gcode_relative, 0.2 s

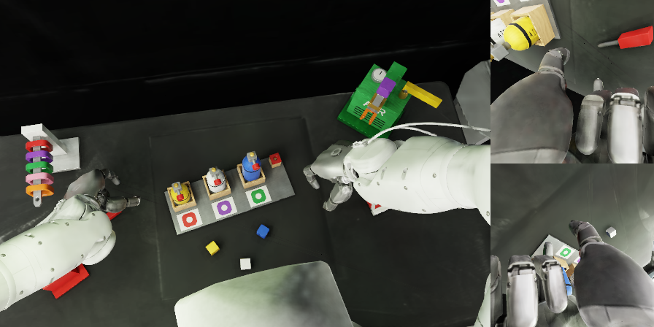R 388 -186 100, -28 0 -96, -95 -14 28, 40, tips -55 -70 201, -52 -119 200, -27 -76 100, -7 -79 93, 14 -82 85. L 482 242 58, 6 -38 -92, 75 62 -21, 59, tips -53 61 198, -51 131 199, -26 77 98, -6 78 94, 16 80 88. Camera 170 25 1028, 32 -6 -94, -18 -98 0

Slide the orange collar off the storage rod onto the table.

T1 G91 G1 X0.0 Y0.0 Z0.0 A0.0 B0.0 C0.0 S42.4
T2 G91 G1 X13.5 Y29.1 Z39.1 A9.3 B3.2 C3.6 S60.9
